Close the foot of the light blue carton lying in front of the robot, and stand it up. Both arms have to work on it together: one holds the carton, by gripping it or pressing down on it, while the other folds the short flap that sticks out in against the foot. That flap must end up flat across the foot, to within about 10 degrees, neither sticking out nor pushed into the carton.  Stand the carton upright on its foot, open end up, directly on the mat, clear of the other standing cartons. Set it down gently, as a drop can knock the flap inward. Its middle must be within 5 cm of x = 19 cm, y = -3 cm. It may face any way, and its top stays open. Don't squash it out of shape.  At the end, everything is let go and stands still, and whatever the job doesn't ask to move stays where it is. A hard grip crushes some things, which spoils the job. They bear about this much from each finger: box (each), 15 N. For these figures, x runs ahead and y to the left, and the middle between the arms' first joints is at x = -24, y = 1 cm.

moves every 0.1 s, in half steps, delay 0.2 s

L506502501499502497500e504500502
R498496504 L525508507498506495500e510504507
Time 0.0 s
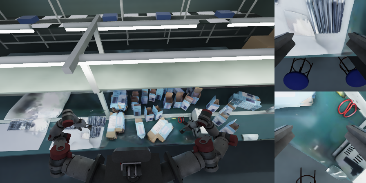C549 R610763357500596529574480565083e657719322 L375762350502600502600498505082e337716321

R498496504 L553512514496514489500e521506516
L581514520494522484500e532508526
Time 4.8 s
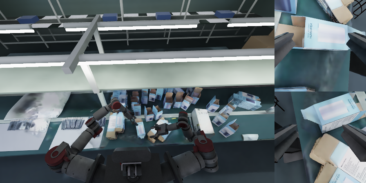C549 R528762344441580512520501598054e615744328 L500768372555582483520468407082e406708344

R487504500500502500467 L508512497
R487504500500502500481 L505514498502502501500
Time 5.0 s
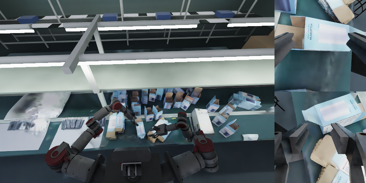C549 R526763344441580512520500598025e614744328 L501769372555582484519469407082e407709344

R483504499 L507514499
R481504498 L510514498
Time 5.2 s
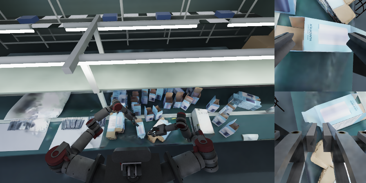C549 R525763344441580512521500598002e613745328 L501771372554582484518470406082e408709343

R481504498 L510514498502502501500e504492502
R480506500 L508514497e502492501
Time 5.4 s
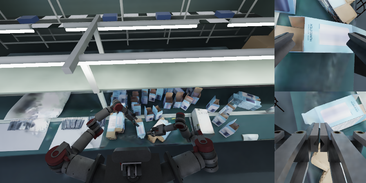C549 R523764343441580512521500598002e611745328 L502772372554583484518470406082e409709343

R480506500500502500500 L508514497502502501500
R481504498 L509514500
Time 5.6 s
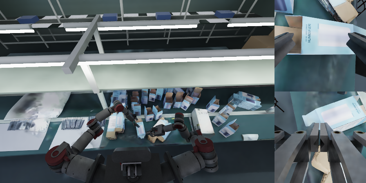C549 R521765343441580512521501598002e610745328 L503774371554583484517471406082e409709343

R481504498 L510514498502502501500
R485504500500502500500 L508512497
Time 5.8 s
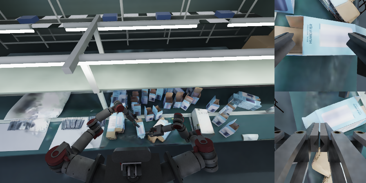C549 R519765343441580513522500598002e608745328 L504775372554583485517471406082e410709343

R487506500 L508512497
R486508498 L508512497
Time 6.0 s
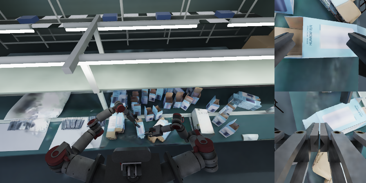C549 R518766343441580513522500597002e607746328 L505777371553583485517472405082e411709342

R486508498 L508512497
R487506499 L508510497e499494502
